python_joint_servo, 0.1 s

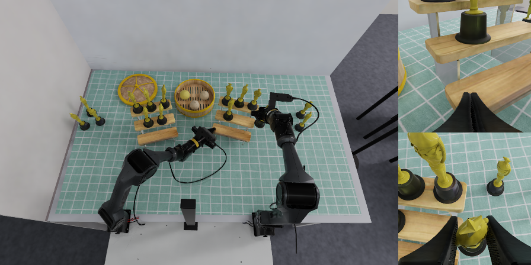R joints -3 89 -71 0 34 4, 435 -315 220, 68 -8 -72, -10 -99 1, 27. L joints -45 127 -68 0 -39 0, 413 -98 70, 69 -68 -27, -70 -71 0, 0. Camera -89 -18 1022, 46 -1 -89, 2 -100 2
right.servo_j([-0.055, 1.552, -1.239, -0.008, 0.596, 0.070])
right.gripper.move(0.027)
left.servo_j([-0.794, 2.218, -1.179, 0.006, -0.677, -0.001])
left.gripper.move(0.000)

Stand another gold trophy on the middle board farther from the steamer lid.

right.servo_j([0.048, 1.529, -1.245, 0.003, 0.634, 0.065])
right.gripper.move(0.021)
left.servo_j([-0.793, 2.245, -1.158, -0.001, -0.651, -0.001])
